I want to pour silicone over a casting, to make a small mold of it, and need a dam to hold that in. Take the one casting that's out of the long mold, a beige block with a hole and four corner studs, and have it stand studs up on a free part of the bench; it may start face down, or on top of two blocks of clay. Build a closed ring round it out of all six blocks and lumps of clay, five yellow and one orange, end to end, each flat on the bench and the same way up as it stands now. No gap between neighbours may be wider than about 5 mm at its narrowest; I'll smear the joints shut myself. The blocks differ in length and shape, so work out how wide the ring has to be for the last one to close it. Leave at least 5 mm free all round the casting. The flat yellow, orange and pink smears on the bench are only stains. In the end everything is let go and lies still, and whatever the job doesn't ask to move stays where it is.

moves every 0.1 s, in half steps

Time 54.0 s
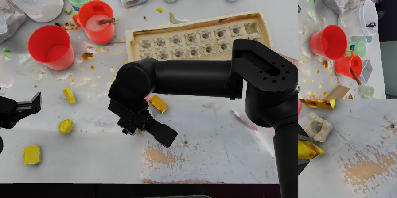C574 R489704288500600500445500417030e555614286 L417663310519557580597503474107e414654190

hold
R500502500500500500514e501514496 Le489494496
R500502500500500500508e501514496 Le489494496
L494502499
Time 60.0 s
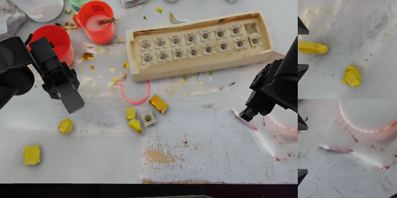C574 R572683298500600500445500417064e616585260 L434697315490599493417488446051e390628253

hold
hold
hold
hold
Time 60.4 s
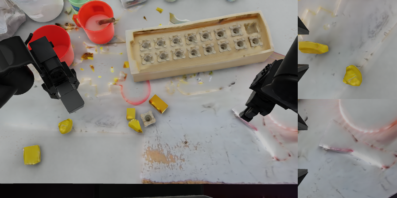C574 R572683298500600499445500417064e616585260 L433697315489599493417487446051e390628253

hold
hold
L502514502
L504530501
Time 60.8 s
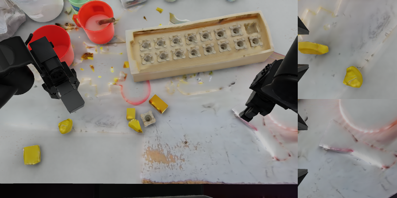C574 R572683298500600499445500417064e616584260 L434698315490599493417488445051e390628253

L502538498500502500494
L499540494500502500494
L497524494500500500488
L501508496498500500488
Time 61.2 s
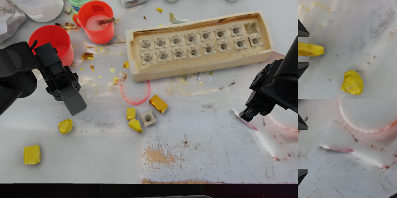C574 R572683298500600499445500417064e616584260 L433704315490599494417488445041e391630253

L502502500500500500488
L500500500500500500488
L500500498500502500488e497492505
L500500498500502500488
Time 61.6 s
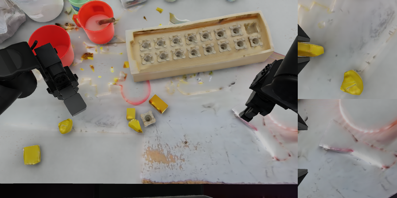C574 R572683298500600499445500417064e616584260 L433704315490599493417488446024e391629253

L500498500500500500488
L502500500500500500488
L502500500500500500488
L502500500500500500494
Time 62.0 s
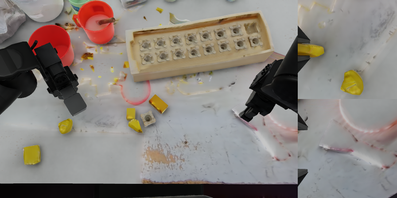C574 R572683298500600499445500417064e616584260 L433704315490599493417488445021e391629254

L500500500500500500494
L500500500500500500494
L500500500500500500504
L500492500
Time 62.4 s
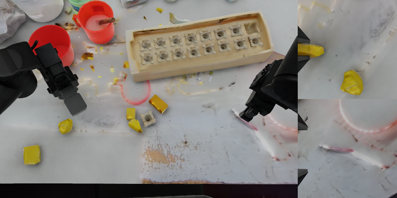C574 R572683298500600499445500417064e616584260 L434704314490599493417488446021e391629254

L500486500
L513466494500510500500
L524448489500520500500
L540458487502530500500
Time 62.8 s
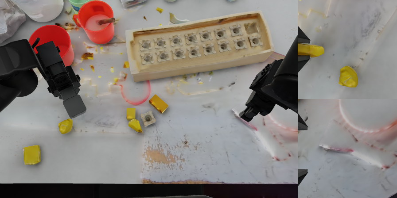C574 R572683298500600499445500417064e616584260 L437697312490599494412488454021e390627254

L546478483502536500500
L551490476500538500500e511490524
L551492478500538502500e513488528
L551490478500538502500
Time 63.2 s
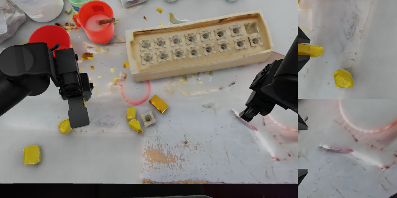C574 R572683298500600499445500417064e616584260 L448695308489599497403488479021e392626258

L551490478500538500500
L549490479500538500500
L551490478500538502500
L551490478502538502500e522486533
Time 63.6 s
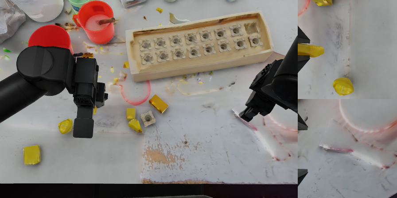C574 R572683298500600499445500417064e616584260 L458693303488599500401488507021e397627263

L551490478502538500500e523480536
L549490481500538500500
L553490478500538500500
L551490478500536502500
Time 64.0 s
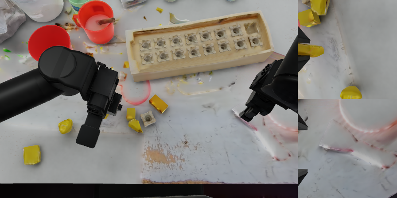C574 R572683298500600499445500417064e616584260 L469691298489599503406488533021e403624270

L549490479500536502500e535480536
L551492478500538500500e536472540
L549490479502538500500
L551490478502538500500
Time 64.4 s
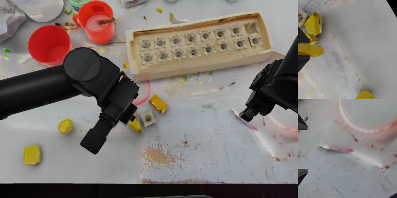C574 R572683298500600499445500417064e616584260 L479689293490599506419488557021e411621277

L551490478500538500500
L551490480500538500500e551474535
L549492481500536502500e553468535
L548490483502538502500
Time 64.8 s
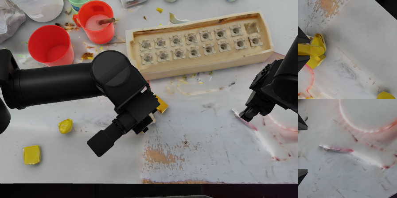C574 R572683298500600499445500417064e616584260 L490687288492599509438489577021e422618283

L549492481502538500500
L551492480502536500500
L551492478500536500500e564482519
L543516482500532500500e559498510
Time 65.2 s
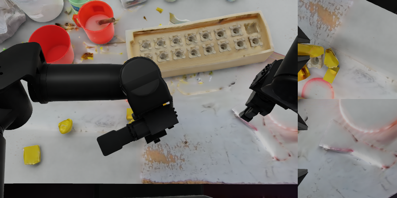C574 R572683298500600499445500417064e616584260 L500686284496599511460489591021e433616286

L535540490502526502500
L517532491500512502500
L505532495
L500538502
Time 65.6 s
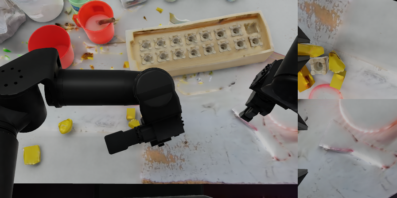C574 R572683298500600499445500417064e616584260 L503693283496599512468487594021e439619285

L501538496
L504520497e504500501
L502516500e503494504
L499516504
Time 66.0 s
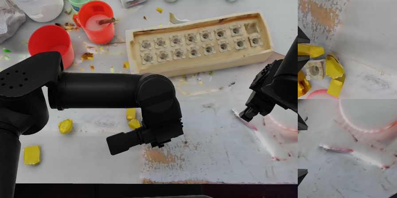C574 R572683298500600499445500417064e616584260 L504698282496599512468488594021e440621285

L500518500
L500516498
L500514500
L500514500
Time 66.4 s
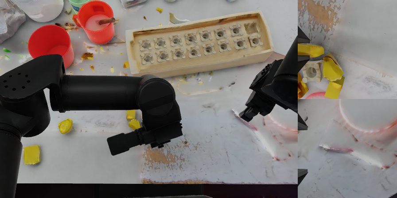C574 R572683298500600499445500417064e616584260 L504701282496599512468487594021e440623284

L500514500e503494504
L500512500e503492504
L498506502
hold
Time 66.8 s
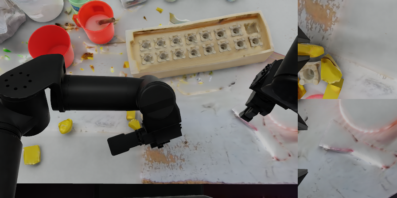C574 R572683298500600499445500417064e616584260 L503703282496599512468488594021e440622284

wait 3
L496504501500506500500
L490508500500512500500
L493506497500508500500
L498504498
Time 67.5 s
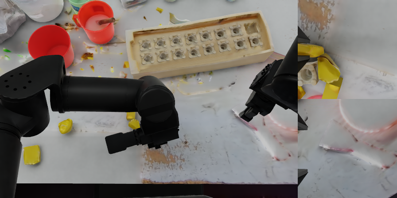C574 R572683298500600499445500417064e616584260 L502704282496599512473487595021e440622284

Le501486506
Le501484508
L500500502500500500514
L500502500500500500512
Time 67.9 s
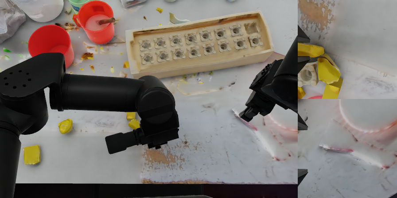C574 R572683298500600499445500417064e616584260 L502704282497599512473488595027e440621285

L500500500500500500508
L500500502
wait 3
L500472500
L500446500
